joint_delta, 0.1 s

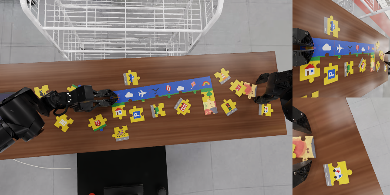R joints -63 -70 95 -67 167 -13 -55, 408 -576 57, 2 0 -100, -94 33 -2, 62. L joints 137 134 101 -94 33 14 -32, 411 5 59, 8 -77 -63, -99 -10 -1, 6. Camera 301 -30 929, 12 -10 -99, -7 -99 9

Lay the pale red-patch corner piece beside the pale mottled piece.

R483509536513481508514501 L500500497501499507500499
